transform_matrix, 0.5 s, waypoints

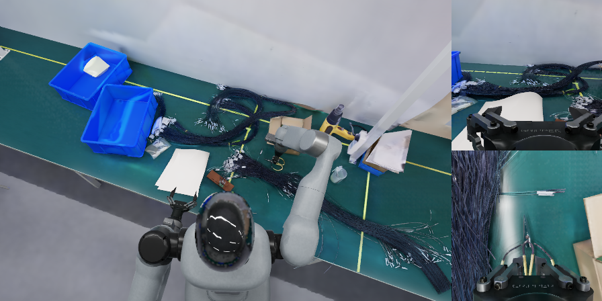R 532 -264 15, 0 0 -100, 90 -44 0, 18. L 306 208 168, 95 -18 -24, -18 -98 1, 102. Camera -119 -12 1398, 46 2 -89, 3 -100 -1
right matrix: 0.437 0.900 0.003 0.532 0.900 -0.437 0.002 -0.264 0.003 0.002 -1.000 0.015; gripper: 0.018
left matrix: 0.239 -0.179 0.954 0.306 -0.035 -0.984 -0.176 0.208 0.970 0.009 -0.241 0.168; gripper: 0.102

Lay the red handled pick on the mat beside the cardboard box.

right matrix: 0.436 0.900 0.001 0.534 0.900 -0.436 0.001 -0.263 0.002 0.000 -1.000 0.014; gripper: 0.031
